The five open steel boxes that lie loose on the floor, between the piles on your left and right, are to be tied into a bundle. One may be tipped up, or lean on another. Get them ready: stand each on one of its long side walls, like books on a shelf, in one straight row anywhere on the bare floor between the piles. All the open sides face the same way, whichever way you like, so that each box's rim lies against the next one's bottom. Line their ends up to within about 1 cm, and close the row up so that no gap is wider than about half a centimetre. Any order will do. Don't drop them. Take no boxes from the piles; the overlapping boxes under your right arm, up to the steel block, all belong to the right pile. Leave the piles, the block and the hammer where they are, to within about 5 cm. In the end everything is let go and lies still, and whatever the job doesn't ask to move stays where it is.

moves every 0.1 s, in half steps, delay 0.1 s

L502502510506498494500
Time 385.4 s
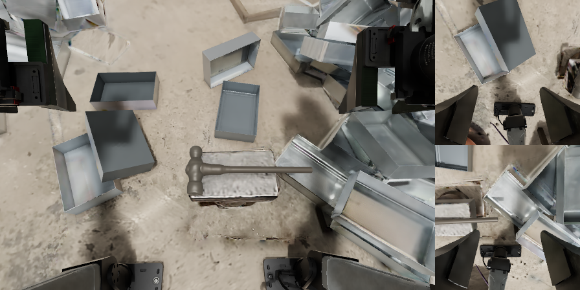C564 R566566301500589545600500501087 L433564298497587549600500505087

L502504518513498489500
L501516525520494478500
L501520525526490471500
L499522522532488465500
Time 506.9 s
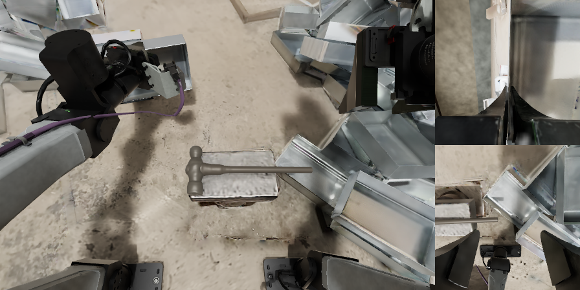C564 R566566301500589545600500501087 L457577350536515592504598482003

L469476456527522503498
L470478458530524506498
L458486449531524508498
L465488457526518508498
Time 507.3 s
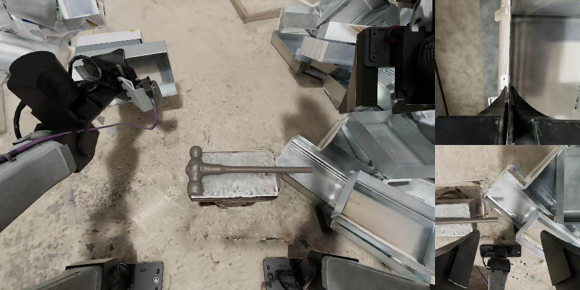C564 R566566301500589545600500501087 L446578345539508592503599490003

L469492467524518508498
L470504477522518509498
L456526480519516510498
L458540483512510509498
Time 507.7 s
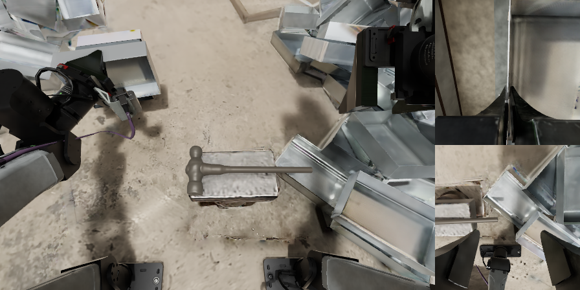C564 R566566301500589545600500501087 L436576342540498591500600502003

L468556493506508506498
L480560503504510505498
L478566510503508503498
L480576516498506501498
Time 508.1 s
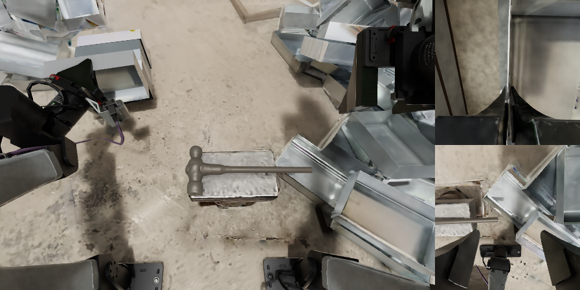C564 R566566301500589545600500501087 L428584343540497592499600504003

L486570520498504501498
L501540515
L503526514505506502498
L505520515508506504498
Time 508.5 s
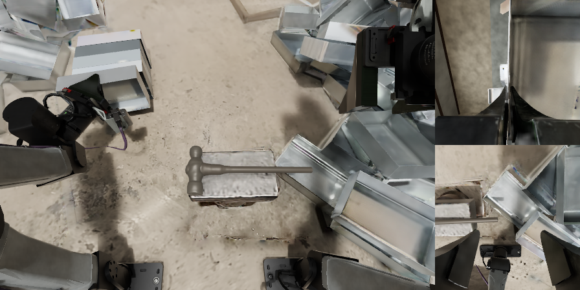C564 R566566301500589545600500501087 L424597346539501592501600499003

L505528515506506504498
L506538511503506501498
L508526504
L507518502503506501498
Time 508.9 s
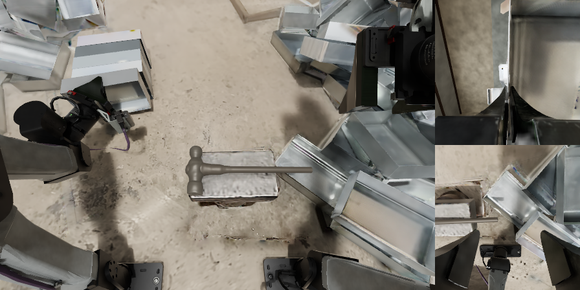C564 R566566301500589545600500501087 L423602348539500592500600500003

L508514499503506503498
L508514499503506501498
L510522498
L510524498
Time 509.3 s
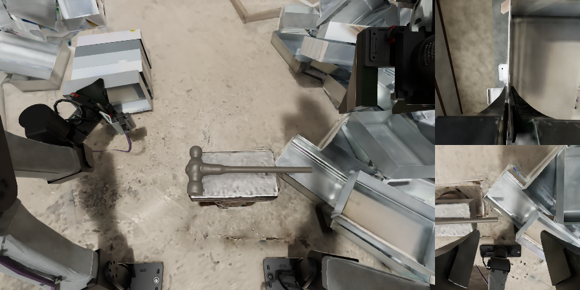C564 R566566301500589545600500501087 L423604348539499592500600501003

L510524498497506499498
L509524497496506499498
L509520497497506499498
L509518497
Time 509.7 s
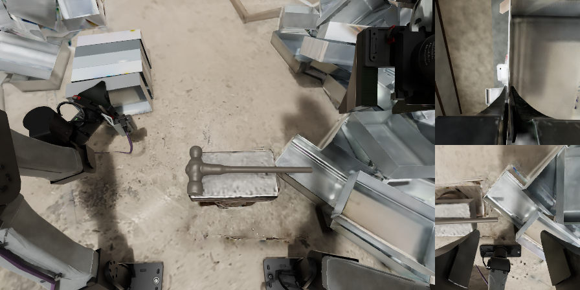C564 R566566301500589545600500501087 L423606349539499592500600501003

L509516497497506499498
L509512497497506499498
L509510497
L511510496
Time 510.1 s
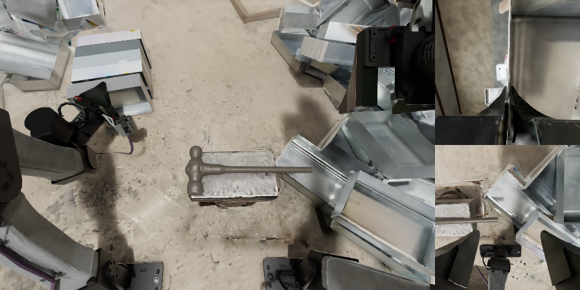C564 R566566301500589545600500501087 L423607349539500592500600500003

L509510497
L508506497
L506504498
L504504499
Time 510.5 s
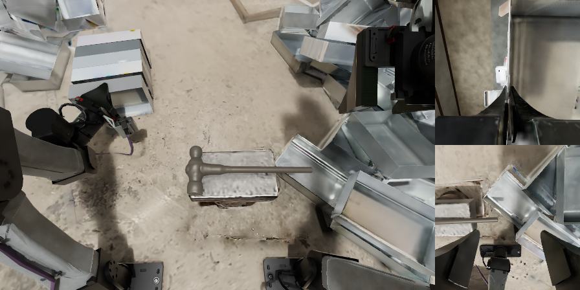C564 R566566301500589545600500501087 L424608348541500591500600500003

L499504498
L499504498
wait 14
L498504505
L498506511
L498506511
L495508517
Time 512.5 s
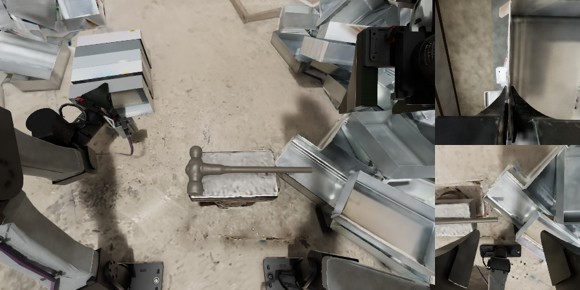C564 R566566301500589545600500501087 L424608348541499591500600501003

L495510521497498499498
L494510525
L496510525
L498510524
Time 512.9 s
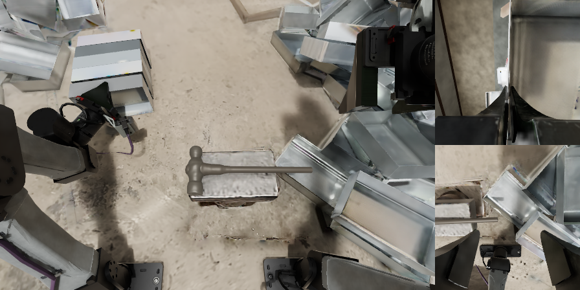C564 R566566301500589545600500501087 L424608350541498591499600502003

L497508522
L497508520
L496508518495498498498
L496508518496498499498
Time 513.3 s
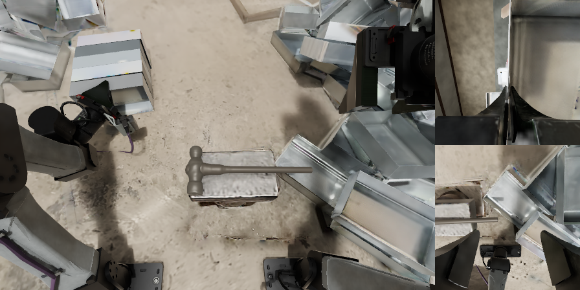C564 R566566301500589545600500501087 L424608351542498591499600502003

L496508518495498498498
L495508517495498498498
L495508517496498499498
L497508514
L498508511
L496508508
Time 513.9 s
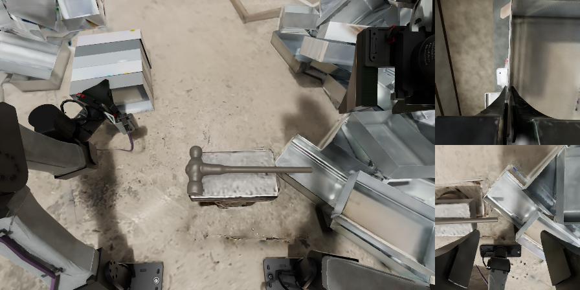C564 R566566301500589545600500501087 L424608352542498591500600502003

L498508507
L498508507
L496508508496496501540
L496508506496496501540
L497512503496498499540
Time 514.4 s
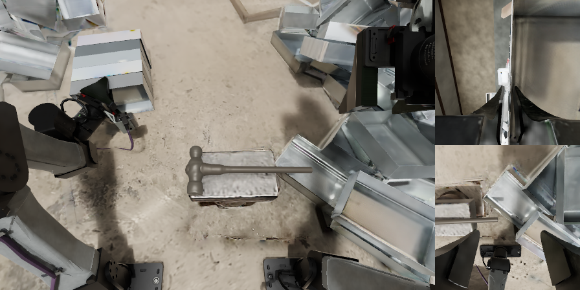C564 R566566301500589545600500501087 L424607353542497591499600504027

L498526494490498495527
L500526494490500495522
L500526494490500495510
L500522494492500495500
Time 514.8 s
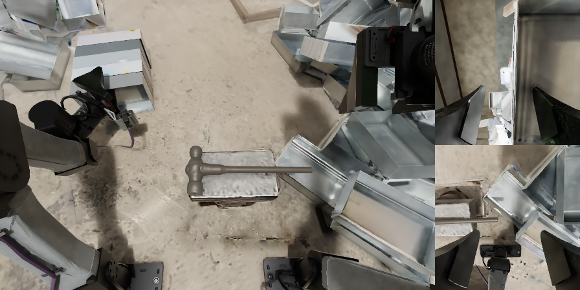C564 R566566301500589545600500501087 L424606354541497591498600504067

L502518493492500496500
L502516493495500498500
L501502478499504498500
L500486466506508500500
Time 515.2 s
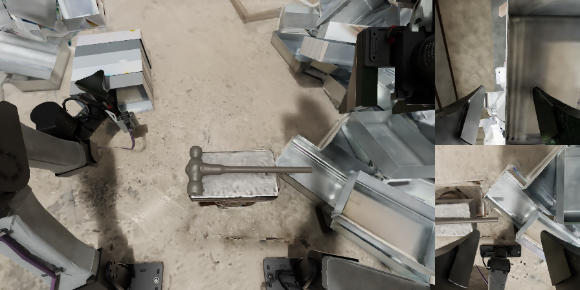C564 R566566301500589545600500501087 L424609353541500591499600500067

L494480449509510501500
L484468438512510504500
L478472429510510503500
L480476427505510502500
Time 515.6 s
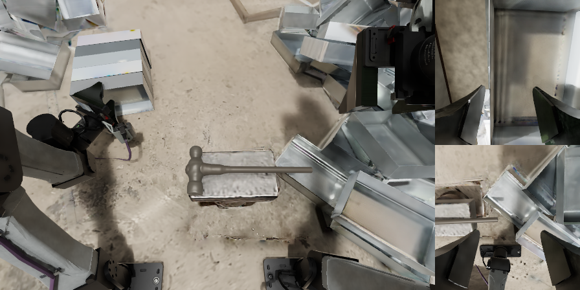C564 R566566301500589545600500501087 L421615345541504591502600495067

L490466444508512504500
L491462446494510502500
L493462445482512502500
L492428443477510506500
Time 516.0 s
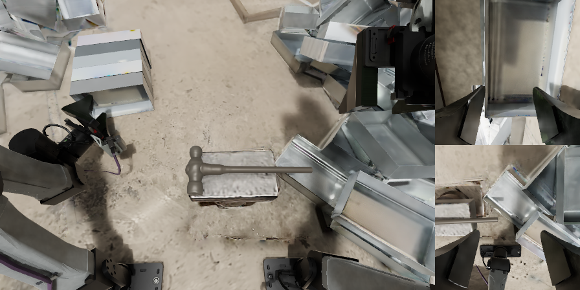C564 R566566301500589545600500501087 L416615336541507591504599490067

L494410447476510509500
L499408458480510509500
L500408470486510509500
L499424481495508508500
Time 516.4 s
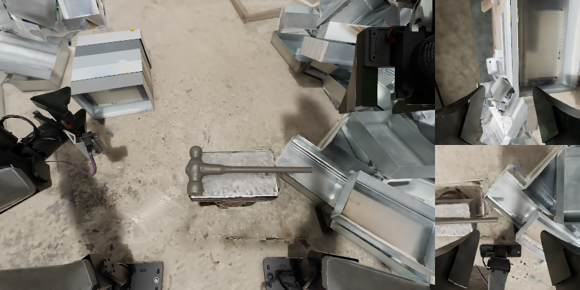C564 R566566301500589545600500501087 L413599329539517590496599483067

L502430487503506508500
L505446492504508505500
L506450494508508504500
L505450496510506505500
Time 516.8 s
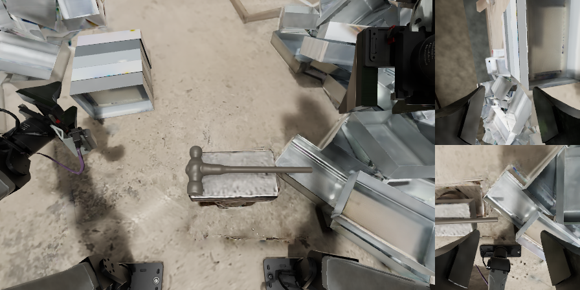C564 R566566301500589545600500501087 L412595328539522589494598479067

L505450496511506507500
L506448498513508506500
L506448498513508506500
L504452501513506506500
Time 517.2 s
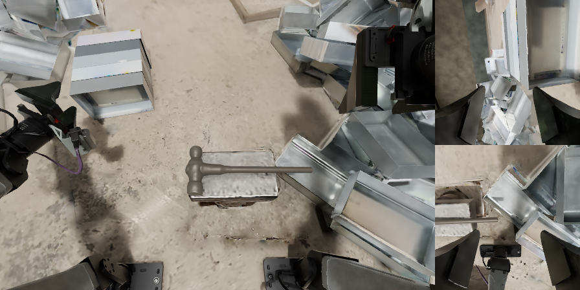C564 R566566301500589545600500501087 L412595327539522589494597478067

L504468501508504504500
L504486499
hold
hold
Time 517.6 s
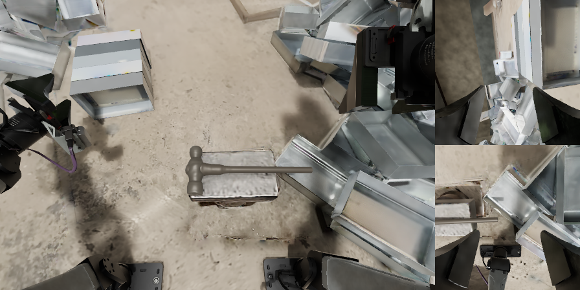C564 R566566301500589545600500501087 L413589327541518589491598484067

hold
hold
hold
hold
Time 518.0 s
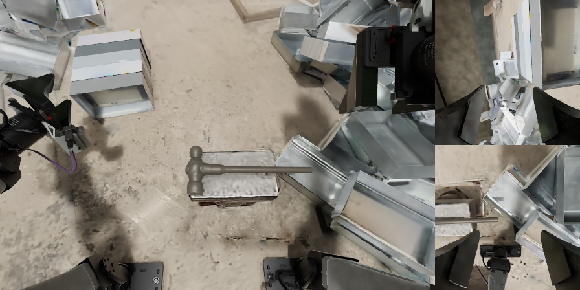C564 R566566301500589545600500501087 L413589327542518589492598484067

hold
hold
hold
hold
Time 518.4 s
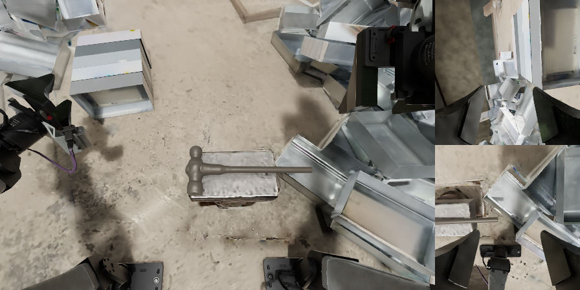C564 R566566301500589545600500501087 L413589327542518589492598484067

hold
hold
hold
hold
